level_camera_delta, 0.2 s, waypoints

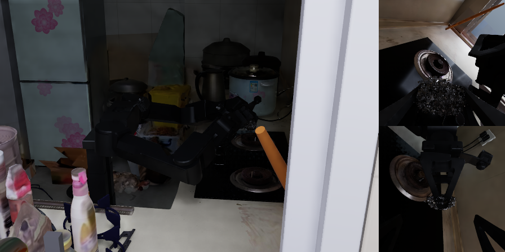R 231 615 1710, 52 31 80, 63 -77 -11, 99. L 268 632 1754, 16 26 -95, -76 -59 -29, 55. Base. Camera 793, 0 34 94, 100 0 0

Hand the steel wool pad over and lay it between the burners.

R510503506500501500500 L500500499500500500461 B500500500
